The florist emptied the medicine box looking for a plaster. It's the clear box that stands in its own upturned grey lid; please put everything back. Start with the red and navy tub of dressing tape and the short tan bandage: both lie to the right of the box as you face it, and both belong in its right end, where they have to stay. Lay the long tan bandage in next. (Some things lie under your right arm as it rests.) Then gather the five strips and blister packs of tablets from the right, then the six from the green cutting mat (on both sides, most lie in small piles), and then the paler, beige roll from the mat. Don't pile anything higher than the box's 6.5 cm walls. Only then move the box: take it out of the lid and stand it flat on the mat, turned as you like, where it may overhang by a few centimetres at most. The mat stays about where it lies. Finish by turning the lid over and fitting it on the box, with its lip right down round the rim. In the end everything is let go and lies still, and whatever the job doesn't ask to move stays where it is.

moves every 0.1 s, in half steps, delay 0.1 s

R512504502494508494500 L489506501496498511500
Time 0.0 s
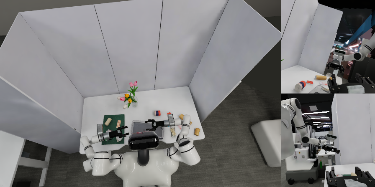C559 R503794348401504489489507599061e568769313 L467787338596497527524465410061e415768276

R525510502486516485500 L478514501490498522500
R544520502477528475500 L459528503485494539500
R558526503470536469500 L447536505480492552500
R567528502468542464500e508518408 L437540504478492558500
R569530502465544461500e514512414 L435542503475492561500
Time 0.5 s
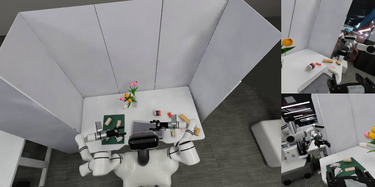C559 R513798350403525508515527595061e566773301 L459793339591530529539463416061e410766271

R575530504467544459500 L433542505474492563500
R574530506465542459500 L433540505476494564500
R572528506465542461500 L432538507478496564500
R573528504467542459500e527496477 L432536507479496562500
R573528504465542459500e540494488 L433536505477496562500
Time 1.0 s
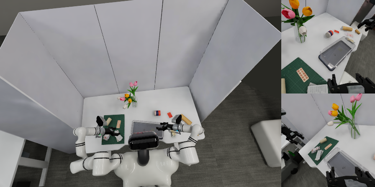C559 R531806352427563527561542567061e567774289 L442803340557579521564473428061e400757275

R581528504466540457500 L432534507476496564500
R580530506466538457500 L436530508477496560500
R578530507467538459500 L440526509479496556500
R584536507465540459500e541482554 L456518506484498541500e505470567
R589544507465540459500e545478555 L473510506491500527500e500474544
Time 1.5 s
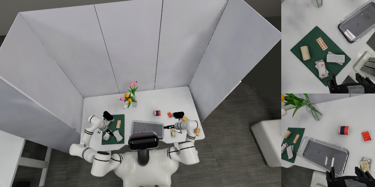C559 R553816352470593519595527517061e575772296 L426812340506600502576497435061e397750295

R601554507469536460500 L484504503495500513500
R598562504470534464500 L495500502
R571550503479524476500
R547534505486514485500e527484520
R522516503494506494500e527486509 Le490488499
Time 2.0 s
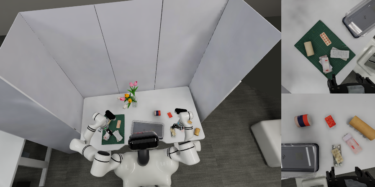C559 R572828352498600502599502489061e580769305 L424813341500600500576500435061e397747300

R511502504 Le490488499
hold
hold
hold
hold
R519508500500504500500
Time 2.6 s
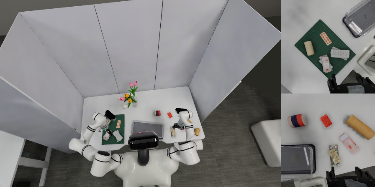C559 R574829353500600500599500488061e583767305 L423813341500600500576500435061e396746300

R540514501503506499500
R577524499505514498500
R599534500505518498500
R615540497503520497500
R618540500505522498500
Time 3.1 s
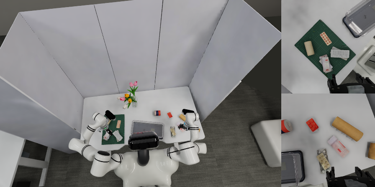C559 R590835354501600504598500479061e588766301 L423813341500600500576500436061e396745300

R620540501507522498500
R620540501507522498500
R610544499505520498500
R599546500505518498500
R563540502503510499500
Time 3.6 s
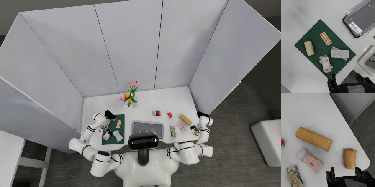C559 R620846354504600509592500462061e596762298 L423813341500600500576500436061e396745300

R534532505503506499500
R510516508
R503504503
R500500506
hold
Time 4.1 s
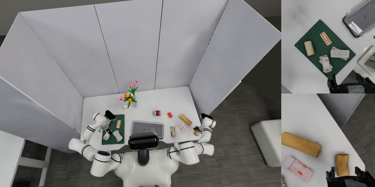C559 R626852354505599510591500458061e597761300 L423813341500600500576500436061e396745300

R499498504
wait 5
R503520503499496502500
R506540506499494502500
R504544506
R502538507
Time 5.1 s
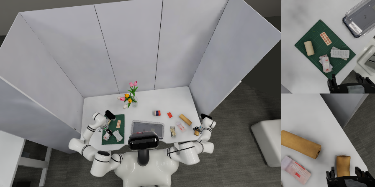C559 R627857355504599509592500461061e597760303 L423813341500600500576500436061e396745300

R501522504500500500467
R499506502500500500467
R501500503501500498479
R500500500501500498492
R499478496500500500492
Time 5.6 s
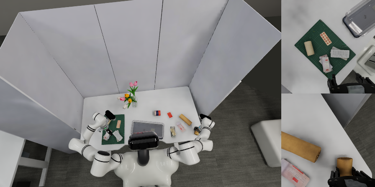C559 R627860356504599510592500461036e596759306 L423813341500600500576500436061e396745300

R501456492497500501492
R504448495
R505448498
R503470497
R503490499
